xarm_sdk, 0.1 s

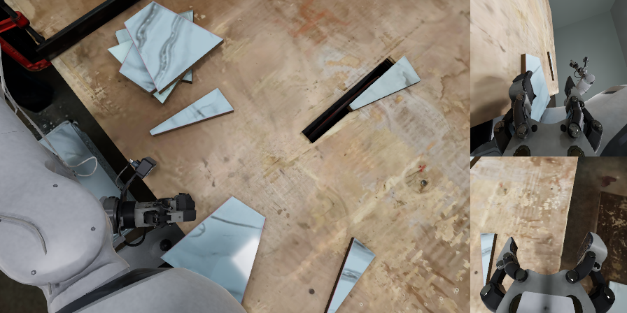R 453 -343 164, 78 21 -59, 28 -96 2, 121. L 132 207 88, 86 -50 -12, -4 -30 95, 59. Camera 180 129 753, 14 18 -97, 82 -57 2
right.set_servo_cartesian([452.7, -343.4, 164.1, 178.3, -53.5, 17.6])
right.set_gripper_position(850)
left.set_servo_cartesian([131.6, 206.9, 87.9, 97.3, -15.8, 57.7])
left.set_gripper_position(417)

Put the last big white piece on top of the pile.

left.set_servo_cartesian([64.4, 204.1, 68.4, 102.5, -10.5, 59.7])
left.set_gripper_position(414)
